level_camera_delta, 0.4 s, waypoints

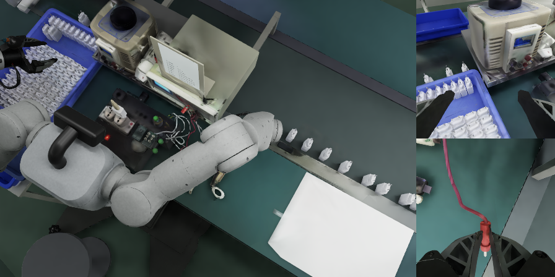R 131 1280 345, -16 98 13, 12 -11 99, 12. L -557 1081 612, 64 60 48, 59 1 -81, 82. Camera 1364, 0 96 26, 100 0 0

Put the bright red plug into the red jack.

R442432468510446488488
